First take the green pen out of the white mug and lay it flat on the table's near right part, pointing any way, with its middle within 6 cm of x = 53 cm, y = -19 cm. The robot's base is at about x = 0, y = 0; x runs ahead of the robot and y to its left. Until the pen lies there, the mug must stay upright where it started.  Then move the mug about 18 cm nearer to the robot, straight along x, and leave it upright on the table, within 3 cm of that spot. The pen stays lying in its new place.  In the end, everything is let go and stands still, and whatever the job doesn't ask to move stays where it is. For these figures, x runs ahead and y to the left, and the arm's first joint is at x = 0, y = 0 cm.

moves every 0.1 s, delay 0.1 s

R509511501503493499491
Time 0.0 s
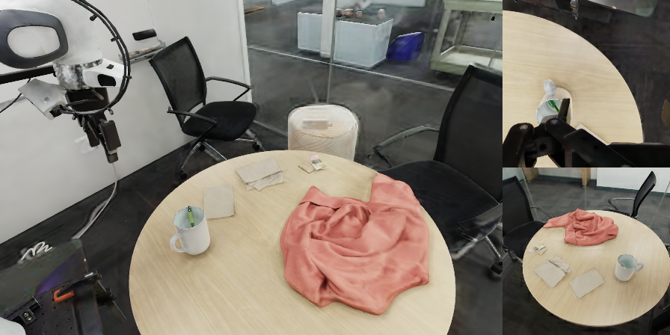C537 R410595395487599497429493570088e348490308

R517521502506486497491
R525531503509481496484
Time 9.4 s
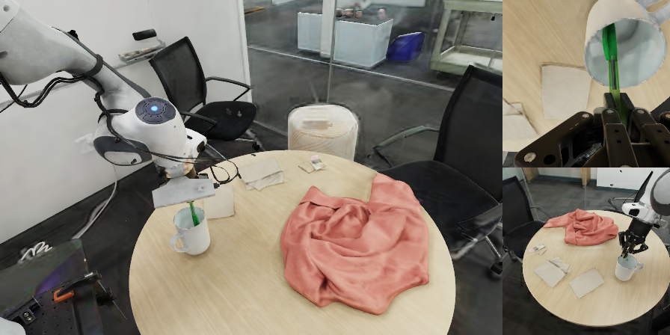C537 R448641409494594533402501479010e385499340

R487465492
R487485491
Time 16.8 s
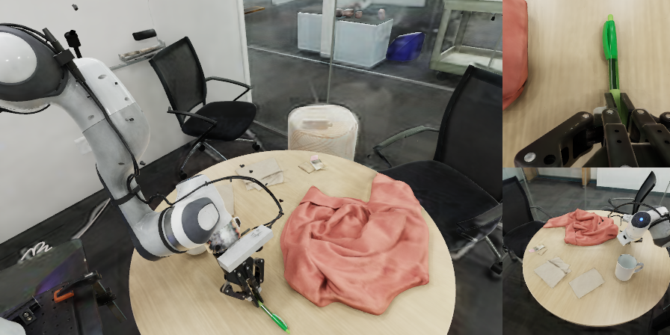C537 R492683352538583460427501432010e404537372

R498500499
R498500498
R498499498
R499499499
hold
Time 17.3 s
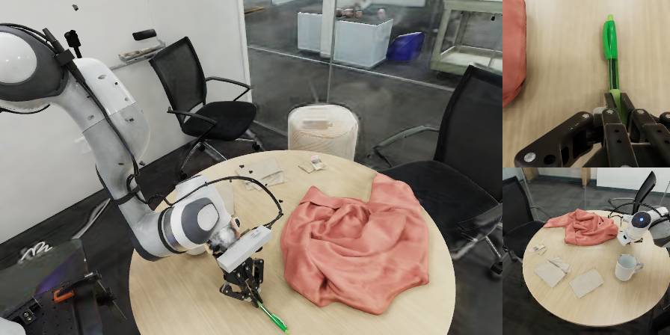C537 R492683352538583460427501432010e404537372

hold
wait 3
R500500499499500500526
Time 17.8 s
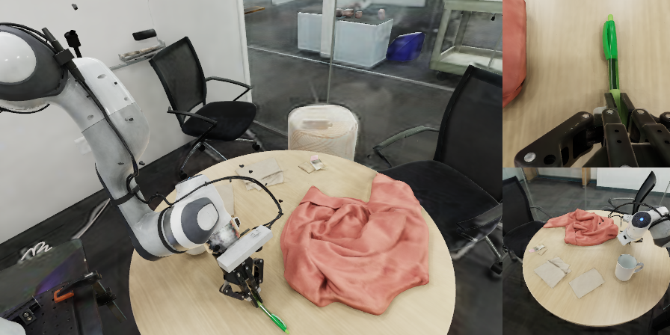C537 R492683352538583460427501432010e404537372

R500500499499500500526
R500500499499500500526
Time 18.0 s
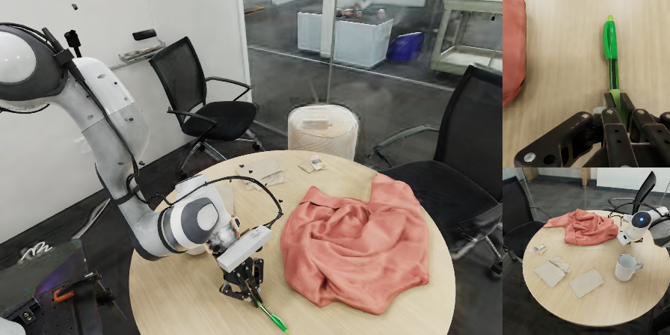C537 R492683352538583460427501432015e404537372

R500500500499500500516
R500500501500500500506
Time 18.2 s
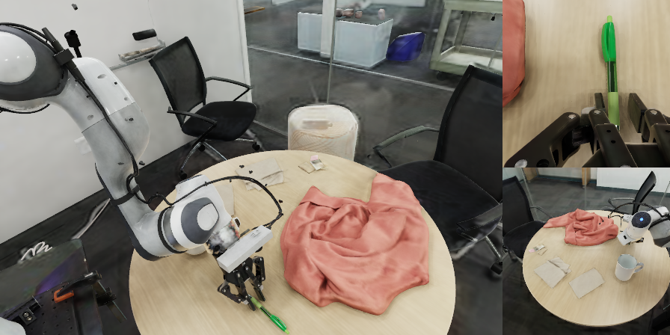C537 R492683352538583460427500432033e404537372

hold
hold
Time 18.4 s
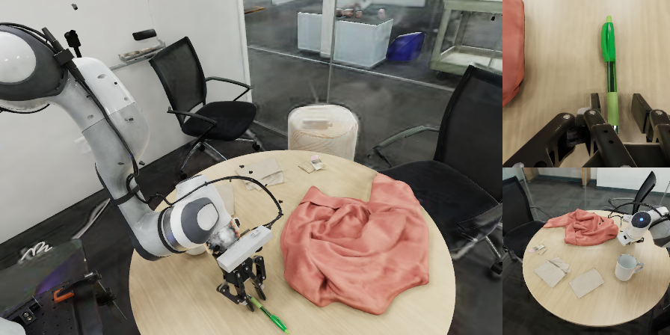C537 R492683352538583460427500432036e404537372

hold
hold
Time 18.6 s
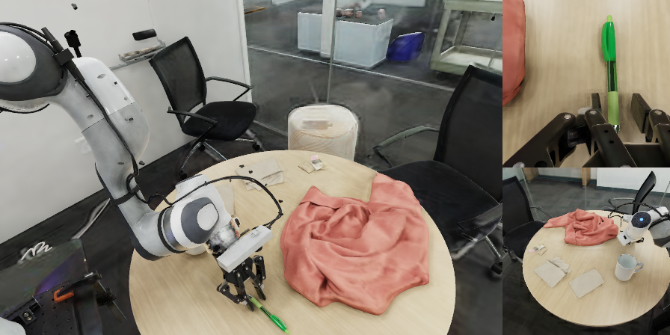C537 R492683352538583460427500432035e404537372

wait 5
R494482507
R488465515501500501500
R477453529504500505500
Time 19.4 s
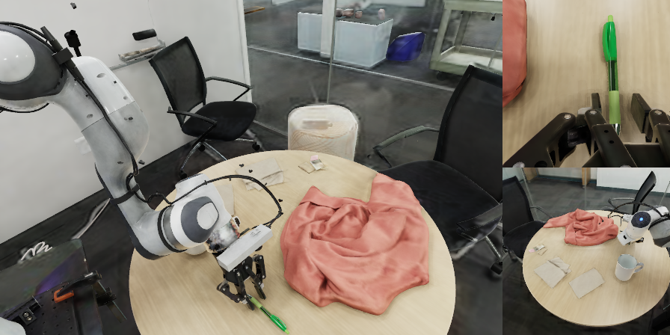C537 R492682353538583460427500432035e403535372

R467447540508500509500
R460447548512501513500
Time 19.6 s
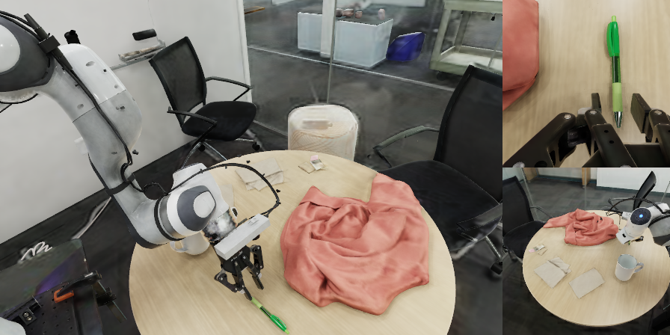C537 R490676358537584461427500431035e401529369

R457448550514501515500
R458450549515501516500
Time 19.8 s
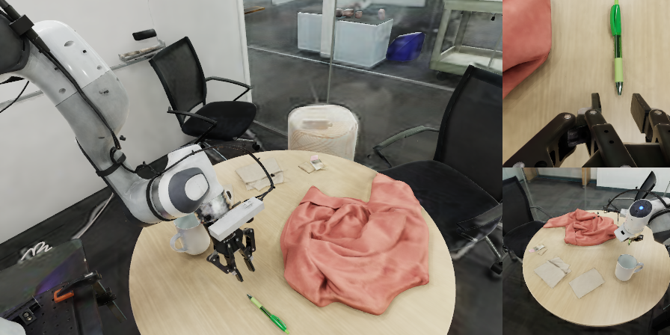C537 R484668367532588465427500431035e399521363

R459452547515501516500
R463460541513501514500
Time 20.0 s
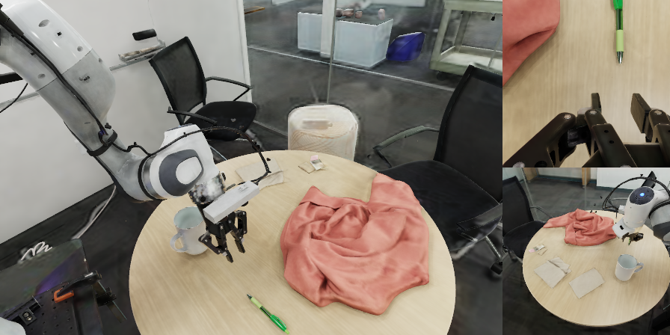C537 R479661376525593472427499432035e397513356

R467468535512500512500
R471475531510500511500
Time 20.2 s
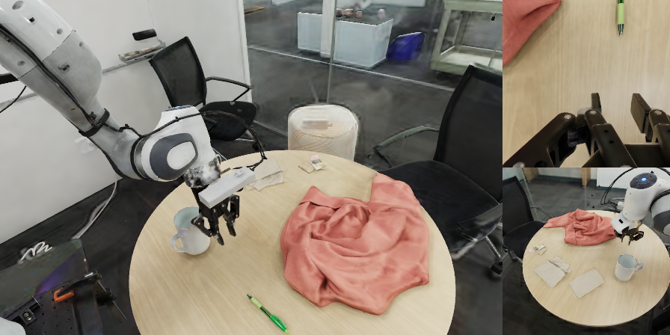C537 R473654383518596479427499432035e395508350

R479485520507501508500
R480489521506501507500
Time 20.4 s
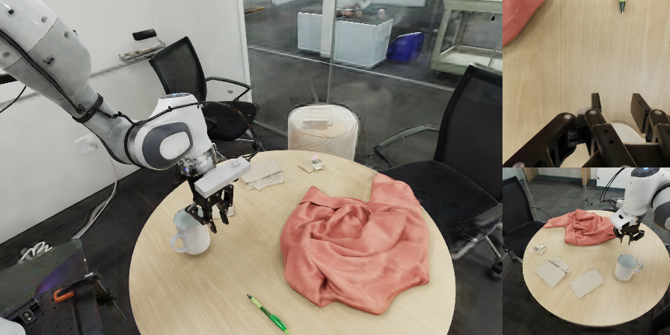C537 R469649389513598484427498431035e394505346

R479492525506501507500
R477492529507501508500
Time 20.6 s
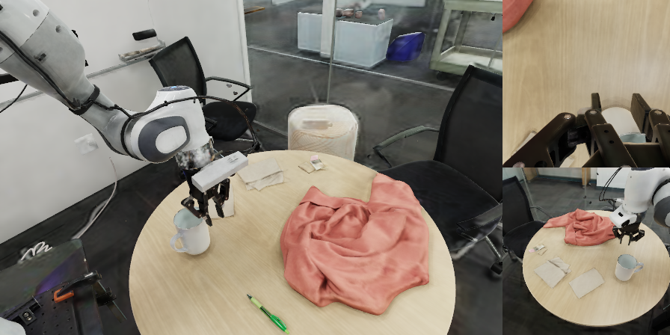C537 R466647392510599487427498431035e393504345

R482494524506501507500
R487496522505501506500
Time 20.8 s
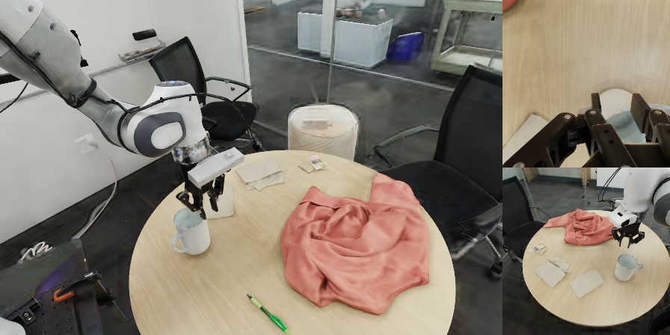C537 R462646397506599490428498431035e392503344

R491499519504502505500
R492502517503502504500
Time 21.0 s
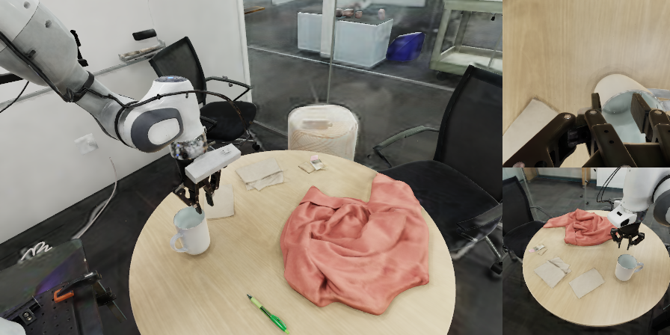C537 R459644401504600493428498431035e391503344

R493504515503502504500
R495504513502502503500
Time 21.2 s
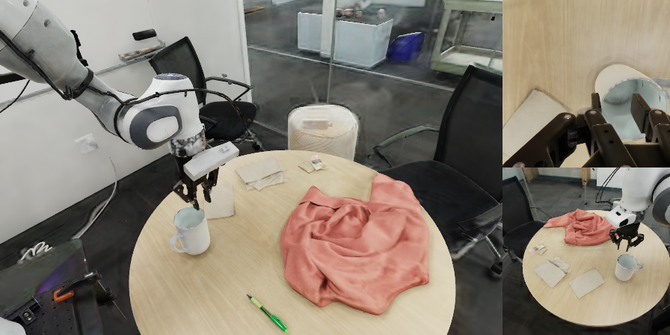C537 R457644403502600495428498431035e391503344

R497505511502502503500
R499505509502502502500
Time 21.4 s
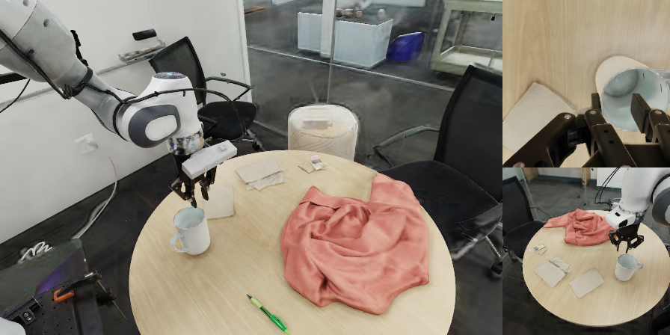C537 R456644406501600496428497431035e391503344

R500505508502502502500
R500506508502501502500
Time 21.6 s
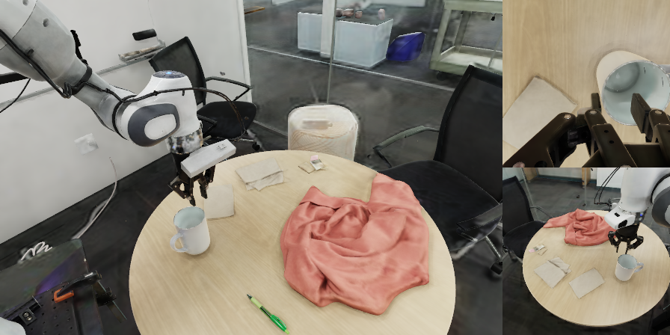C537 R455643407500600497428498431035e391503344

R500506508502501503500
R502506506
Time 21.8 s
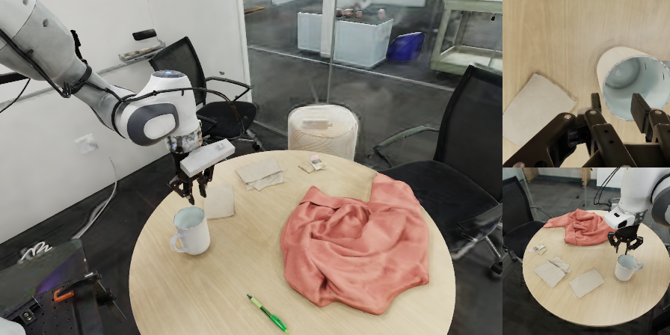C537 R454643408499600497428498431035e390503344

R504506504
R505507502
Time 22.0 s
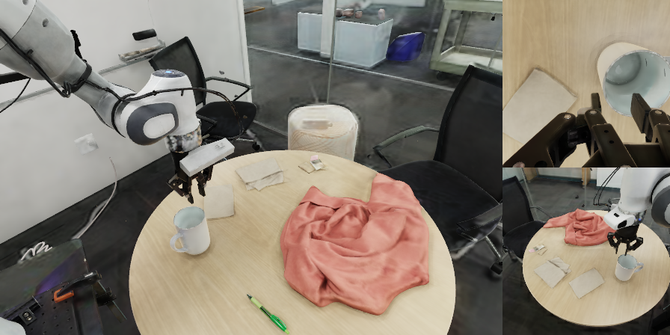C537 R453643409498600498428498431035e390503344

R505507501
R505508501
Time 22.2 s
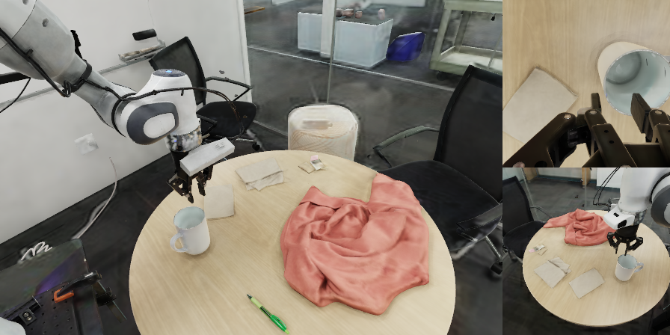C537 R453643409498600498428498431035e391503344

R505508501
R505508501
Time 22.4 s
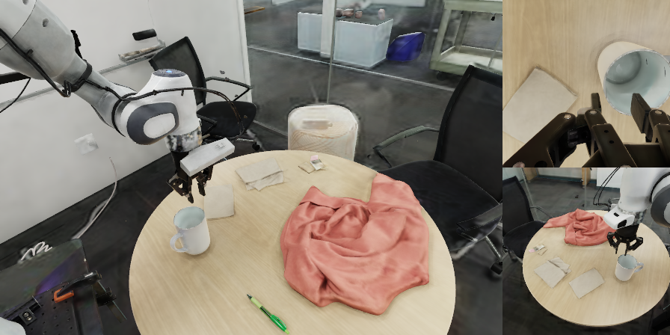C537 R453643409498600499428497431035e391503344

R504507501
R503505502
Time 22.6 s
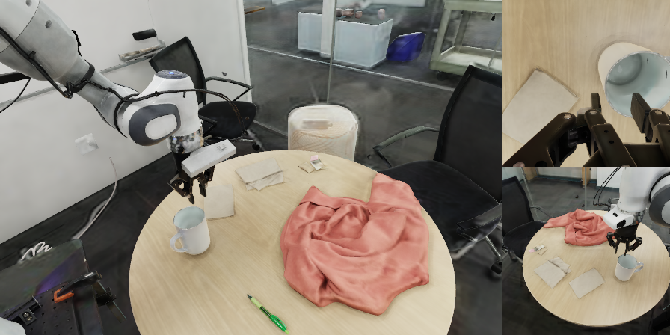C537 R454644409497600499427497431035e391503345

R501502502
hold
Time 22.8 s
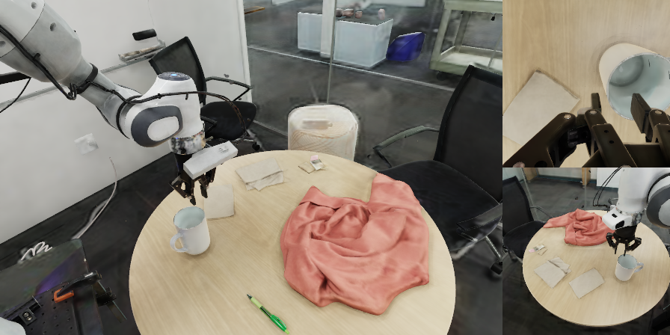C537 R454645409497600498427497432035e392504345

hold
R500498499
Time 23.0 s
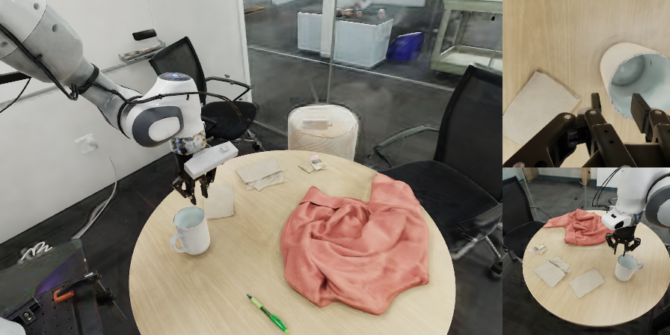C537 R454645410497600498427497432035e393504346

R500498499
R499499498
R499499498
R499499498
R499499498
R499499498
R500514498
R500528499
R501531499
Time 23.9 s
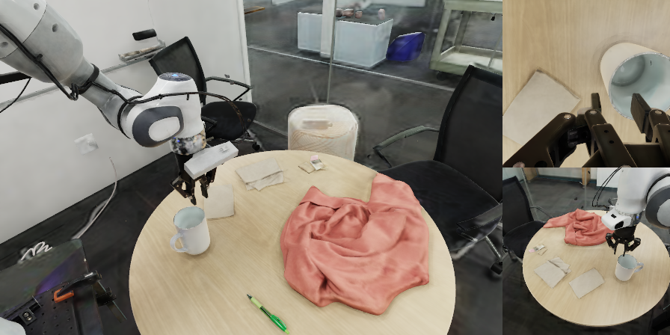C537 R454646409497600498427496432035e393505346

R502537501
R503537502
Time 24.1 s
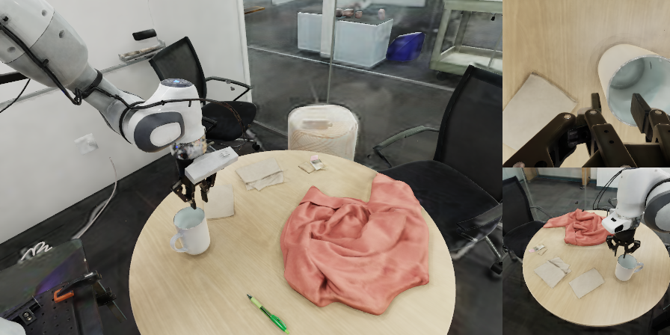C537 R454650409496600498427495432035e394506347

R503534503
R504525504
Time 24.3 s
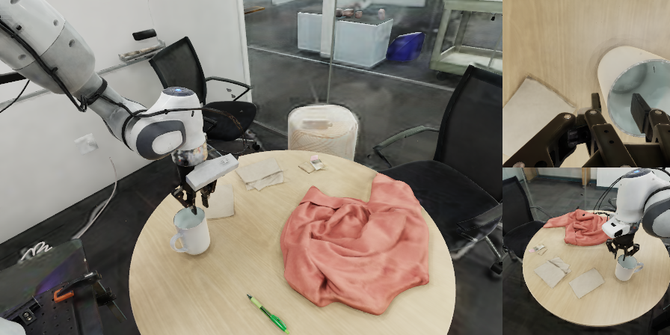C537 R453654408496600497427495432035e396508349

R505518505
R505512506
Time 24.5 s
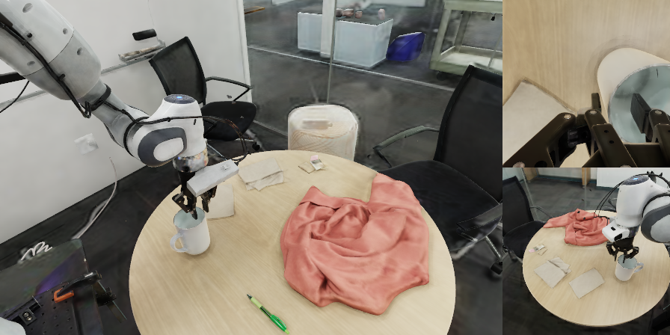C537 R453658408496600497427495432035e398510350

R506508506501500498465
R506506506501500498465
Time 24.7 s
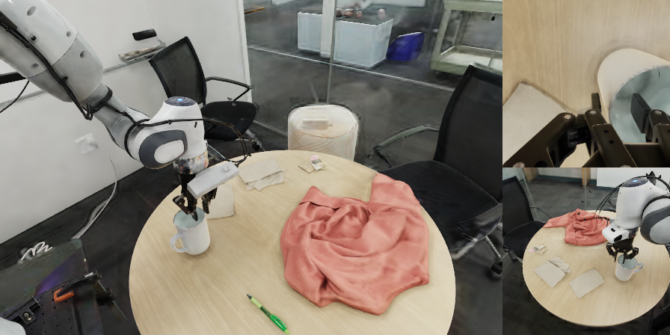C537 R453659408496600497427495432034e398510351

R505506506501500498467
R505506506501500498477
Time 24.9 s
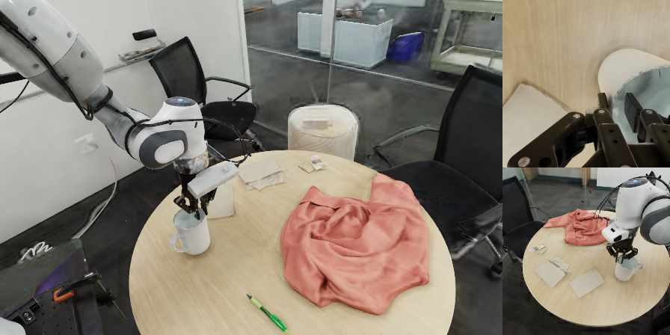C537 R453659408496600497427495432018e398510351

R504506505501500498488
R503506503500500499495
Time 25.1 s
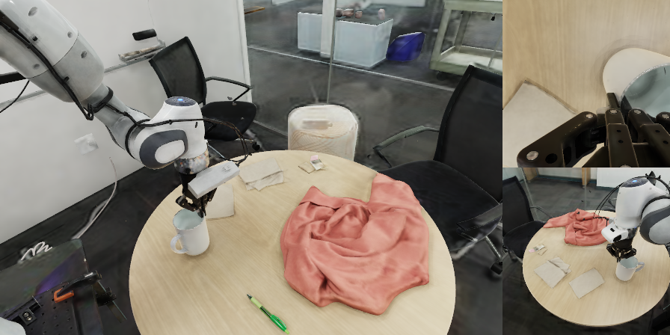C537 R454659409496600498427496432005e398510351

R502504502500500499495
R502504502500500499495
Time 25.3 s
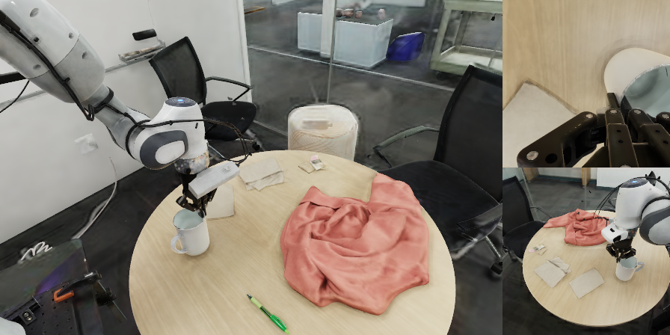C537 R454659409496600498427496432005e398511351

R502504502
R502504502
R502504502
R502504502
R502500502
R502496502
R502489502
R502482502
R501483501
R500483500
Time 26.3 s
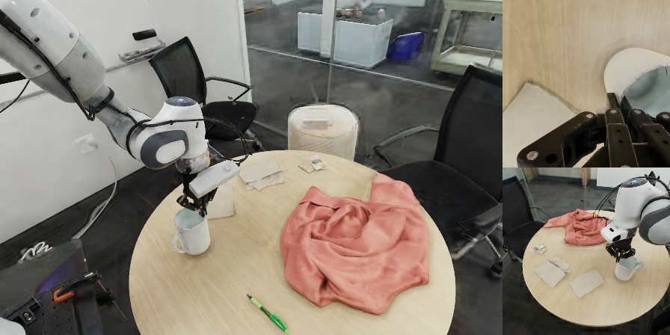C537 R455659409497600498427497432005e399511351

R499484499
R498485499
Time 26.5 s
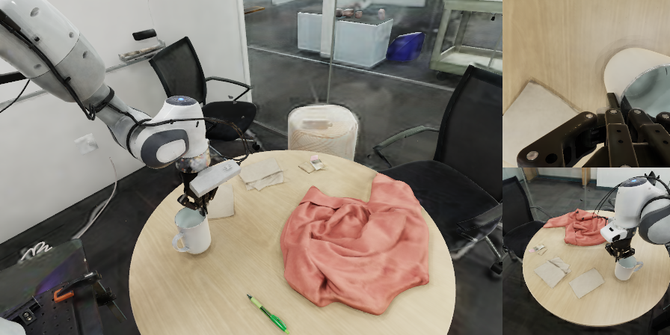C537 R455659410497600499427497432005e398511351

R498485499
R498485499
R498485498
R497487497
